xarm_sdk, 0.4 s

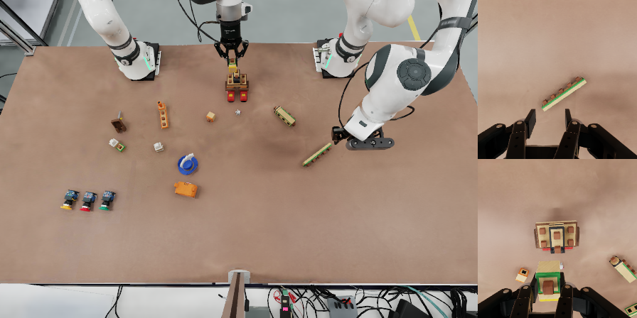R 135 -17 202, 27 1 -96, 2 100 2, 32. L 502 388 203, 0 -1 -100, 2 -100 1, 46. Camera 826 28 928, -33 -2 -94, 0 100 -2
right.set_servo_cartesian([134.7, -17.1, 201.7, 179.0, 15.7, 178.5])
right.set_gripper_position(304)
left.set_servo_cartesian([501.5, 388.4, 203.4, 179.7, 0.1, 1.1])
left.set_gripper_position(438)

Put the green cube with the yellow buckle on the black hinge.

right.set_servo_cartesian([127.9, -7.1, 200.9, 179.0, 14.7, 179.6])
right.set_gripper_position(3)
left.set_servo_cartesian([501.8, 388.4, 203.3, 179.6, 0.1, 1.1])
left.set_gripper_position(434)
